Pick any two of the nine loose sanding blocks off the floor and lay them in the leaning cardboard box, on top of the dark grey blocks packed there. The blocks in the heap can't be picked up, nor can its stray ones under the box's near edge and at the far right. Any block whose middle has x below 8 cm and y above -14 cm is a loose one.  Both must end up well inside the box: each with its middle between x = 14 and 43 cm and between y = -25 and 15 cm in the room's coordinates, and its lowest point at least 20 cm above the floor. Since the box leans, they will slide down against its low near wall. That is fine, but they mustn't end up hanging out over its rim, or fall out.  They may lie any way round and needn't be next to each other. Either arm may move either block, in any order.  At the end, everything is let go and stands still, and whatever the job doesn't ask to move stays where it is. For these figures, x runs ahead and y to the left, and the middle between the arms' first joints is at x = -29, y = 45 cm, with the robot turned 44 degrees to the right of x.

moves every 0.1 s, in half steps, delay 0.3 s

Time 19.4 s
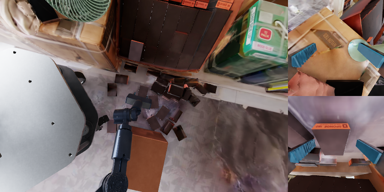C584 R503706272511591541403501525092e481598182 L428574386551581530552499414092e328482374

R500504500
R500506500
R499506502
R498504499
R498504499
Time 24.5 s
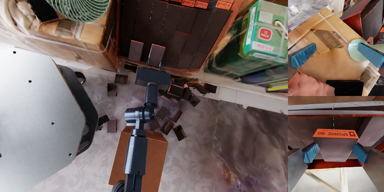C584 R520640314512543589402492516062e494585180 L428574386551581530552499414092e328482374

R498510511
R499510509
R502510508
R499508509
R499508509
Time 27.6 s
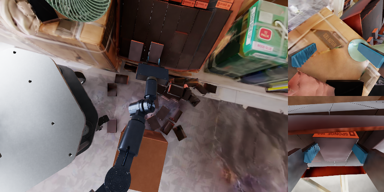C584 R521649322511543590402492516064e486584194 L428574386551581530552499414092e328482374

R499480483
R502470471
R500464462
R501468463
R502478471
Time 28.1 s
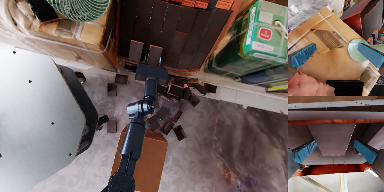C584 R519644319511543590402492515082e489585188 L428574386551581530552499414092e328482374

R500490484
R500498496
hold
hold
hold
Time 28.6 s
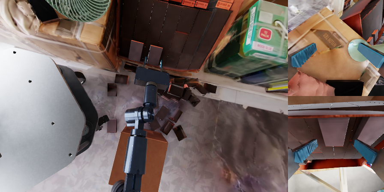C584 R519639313511543590402492516082e494586178 L428574386551581530552499414092e328482374

hold
hold
hold
hold
hold
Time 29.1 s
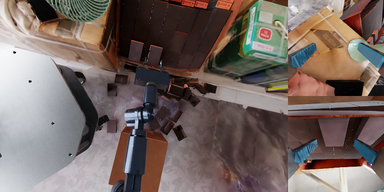C584 R519639313511543590402492516082e494586178 L428574386551581530552499414092e328482374

hold
hold
hold
hold
hold
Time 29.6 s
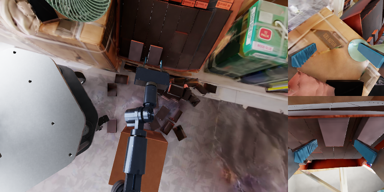C584 R519639313511543590402492516082e494586178 L428574386551581530552499414092e328482374

done
